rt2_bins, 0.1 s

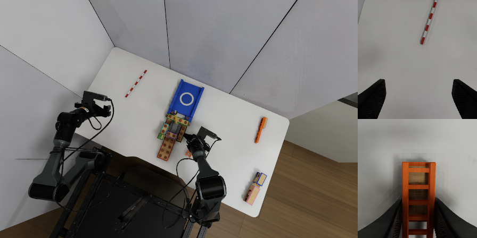R 318 -135 18, 26 -3 -96, -13 -99 -1, 31. L 248 364 236, 52 9 -85, 15 -99 0, 76. Camera 153 -96 1151, 20 10 -97, 42 -91 0

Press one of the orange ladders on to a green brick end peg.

0 128 128 128 128 128 128 255 128 128 128 128 128 128 58
